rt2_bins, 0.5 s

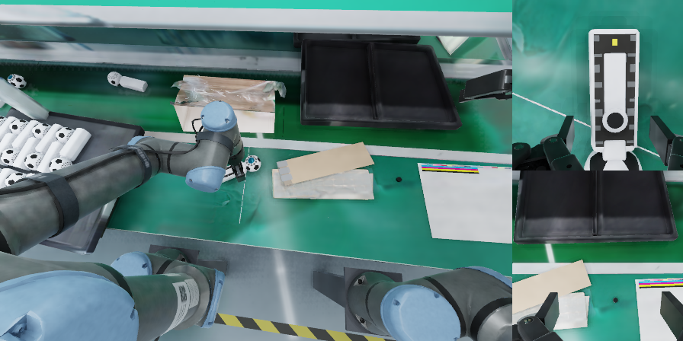R 379 -362 411, 47 -1 -88, 1 -100 1, 88. L 356 134 38, 0 0 -100, 90 44 0, 68. Camera 73 -6 758, 36 10 -93, 11 -99 -6

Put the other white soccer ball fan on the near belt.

0 128 128 128 128 128 128 0 128 128 123 128 129 128 223
